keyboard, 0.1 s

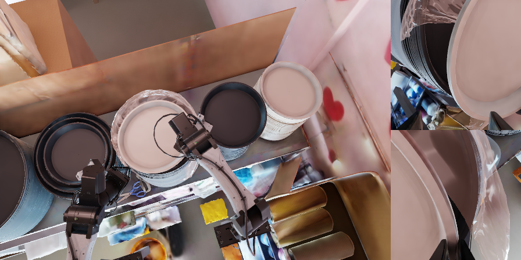R -24 1070 233, -13 98 16, 88 19 -44, 9. L -232 1017 130, 25 81 53, 53 -57 62, 49. Camera 1545, 0 96 27, 100 0 0

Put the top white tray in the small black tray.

R> f1 x9
